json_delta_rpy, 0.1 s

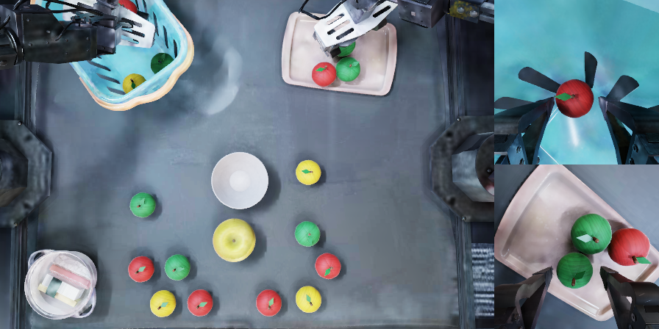R 249 -198 32, 1 1 -100, -51 86 1, 61. L 307 222 31, 60 0 -80, -27 -94 -19, 53. Camera -34 -9 719, 7 0 -100, -1 -100 0

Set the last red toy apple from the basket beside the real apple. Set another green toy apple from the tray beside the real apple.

{"right": {"position": {"x": -0.6, "y": -0.1, "z": -0.3}, "grip": 0.48}, "left": {"position": {"x": 0.0, "y": -0.7, "z": 0.0}, "rotation": {"roll": -0.1, "pitch": 0.2, "yaw": -0.1}, "grip": 0.49}}
